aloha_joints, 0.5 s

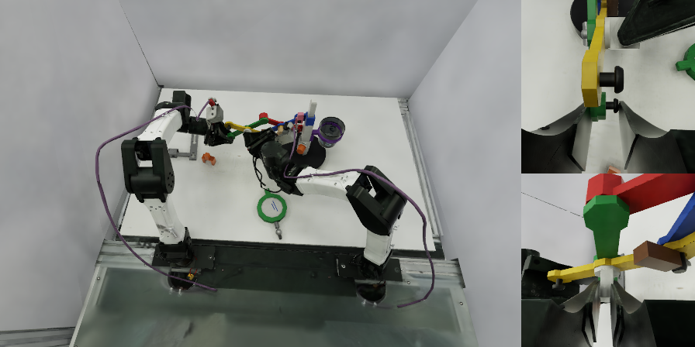R joints 55 109 66 33 32 65, 375 112 193, 92 37 -15, 8 -52 -85, 12. L joints 3 109 84 -52 70 78, 390 183 162, 14 -93 -34, -99 -14 -3, 27. Camera -159 42 930, 47 3 -88, 6 -100 0
[0.049, 1.902, 1.459, -0.909, 1.216, 1.367, 0.28, 0.959, 1.910, 1.161, 0.573, 0.552, 1.134, 0.12]

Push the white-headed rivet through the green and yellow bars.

[0.046, 1.899, 1.453, -0.915, 1.217, 1.356, 0.00, 0.923, 1.968, 1.001, 0.888, 0.496, 1.474, 0.00]
